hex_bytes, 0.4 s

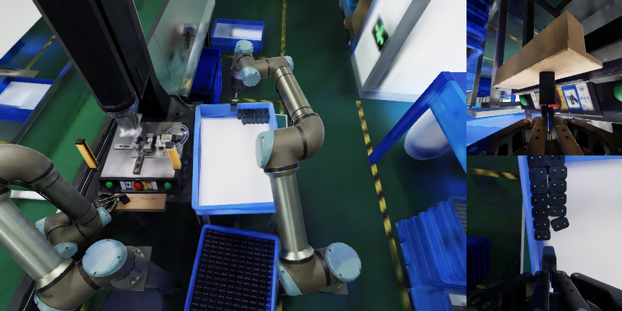R 10 933 931, -13 99 -3, -2 -3 -100, 4. L -519 1083 461, 73 32 60, -63 1 77, 3. Camera 1070, 1 84 54, 100 -1 0

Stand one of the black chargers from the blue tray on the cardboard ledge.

79191776F800800800FF97E58027F580180A7FDC5F
